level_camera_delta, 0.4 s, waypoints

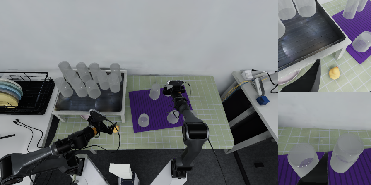R 243 907 600, -5 54 84, 100 0 6, 84. L -159 836 327, 40 64 66, 86 -1 -51, 96. Camera 1084, 2 86 52, 100 -2 0

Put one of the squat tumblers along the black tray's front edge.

R510504508501502500501 L633580498496472503501
